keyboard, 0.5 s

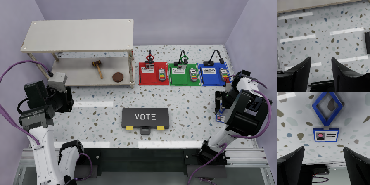R 427 914 388, -1 100 -1, 98 0 -20, 75. L -326 720 369, 9 67 74, 99 0 -13, 43. Camera 964, -2 87 50, 100 2 0

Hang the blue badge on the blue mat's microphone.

R> d1 f17 s5
